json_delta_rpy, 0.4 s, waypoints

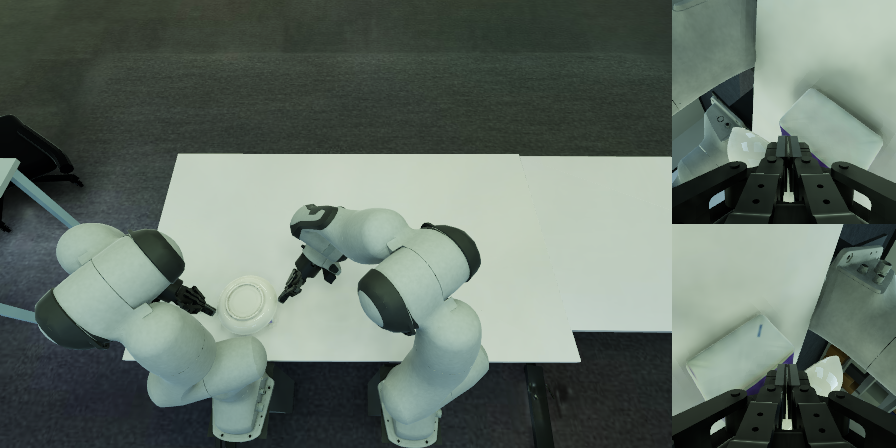R 236 135 99, -61 59 -53, -73 -15 67, 1. L 190 357 98, -32 -78 -53, 72 16 -67, 1. Camera -88 -39 1172, 48 2 -88, 3 -100 0

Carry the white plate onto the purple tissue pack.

{"right": {"position": {"x": -0.1, "y": 2.0, "z": -32.0}, "rotation": {"roll": -0.2, "pitch": 0.0, "yaw": 0.3}, "grip": 0.00}, "left": {"position": {"x": 0.3, "y": -10.0, "z": -32.0}, "rotation": {"roll": -0.9, "pitch": -0.1, "yaw": 0.2}, "grip": 0.00}}
